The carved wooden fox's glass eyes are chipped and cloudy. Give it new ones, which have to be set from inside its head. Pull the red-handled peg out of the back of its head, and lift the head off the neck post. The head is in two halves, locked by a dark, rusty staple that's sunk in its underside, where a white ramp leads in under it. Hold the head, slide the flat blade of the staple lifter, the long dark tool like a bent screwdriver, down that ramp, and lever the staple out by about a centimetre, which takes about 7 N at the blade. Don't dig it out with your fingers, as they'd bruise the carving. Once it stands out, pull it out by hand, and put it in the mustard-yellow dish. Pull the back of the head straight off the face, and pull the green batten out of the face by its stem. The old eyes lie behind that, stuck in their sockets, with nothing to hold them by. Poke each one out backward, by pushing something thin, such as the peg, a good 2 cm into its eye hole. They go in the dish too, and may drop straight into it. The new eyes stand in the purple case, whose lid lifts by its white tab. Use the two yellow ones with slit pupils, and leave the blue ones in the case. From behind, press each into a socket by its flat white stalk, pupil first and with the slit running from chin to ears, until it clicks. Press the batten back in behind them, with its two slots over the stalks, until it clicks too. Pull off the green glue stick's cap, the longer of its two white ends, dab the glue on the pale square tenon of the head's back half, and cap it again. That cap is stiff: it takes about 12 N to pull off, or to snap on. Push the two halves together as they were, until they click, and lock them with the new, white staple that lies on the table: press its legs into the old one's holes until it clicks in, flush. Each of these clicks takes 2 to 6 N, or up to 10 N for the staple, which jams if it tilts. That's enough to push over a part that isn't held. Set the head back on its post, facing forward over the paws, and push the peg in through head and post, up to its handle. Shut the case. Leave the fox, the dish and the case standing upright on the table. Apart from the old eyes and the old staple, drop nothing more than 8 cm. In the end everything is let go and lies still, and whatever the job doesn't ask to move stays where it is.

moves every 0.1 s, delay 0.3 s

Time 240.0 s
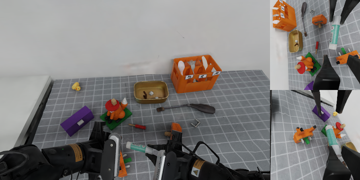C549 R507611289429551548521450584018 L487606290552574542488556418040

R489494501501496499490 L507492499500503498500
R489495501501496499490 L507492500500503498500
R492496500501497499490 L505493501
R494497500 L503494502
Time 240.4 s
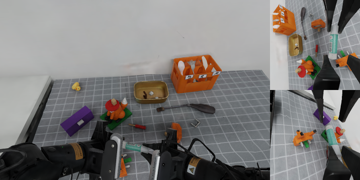C549 R504609289427551546516447583018 L489605289554574540485555418040

R496498501 L502495502
R497498501 L502495502
R497498501 L502495503
R497498501 L502496502
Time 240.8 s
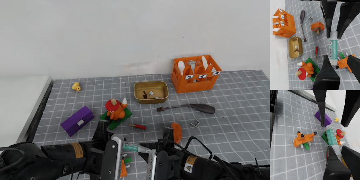C549 R502608289427551545513446583018 L490604289556573538484555418040

R497498501 L501498501
hold
hold
hold
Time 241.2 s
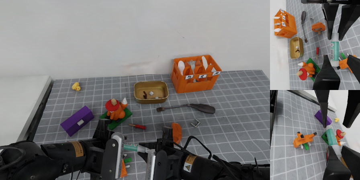C549 R501608289427551545513446583018 L490603289557573539484556419040

hold
L502505502501499501500
L504510503501498502500
L505510504
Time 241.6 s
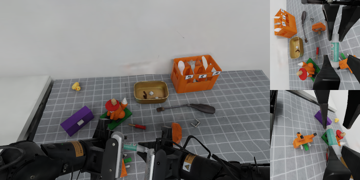C549 R501608289426551544513446583018 L490603289557573539485556418040

L504509504501498500500
L503509504
L502509504
L502509505
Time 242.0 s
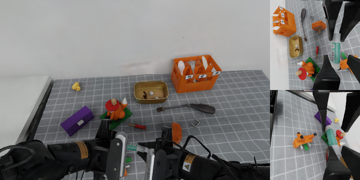C549 R501608289426551544513446583018 L491605290554574540485555418040

L502509505
L501507505500499500500
L500504503
L500502502
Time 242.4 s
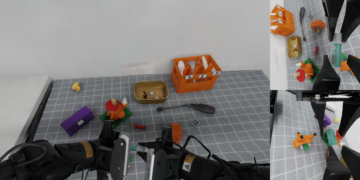C549 R501608289426551545513446583018 L492608291554575539485554418040

L499501502
hold
L500500502502499499460
L500501501501500499460
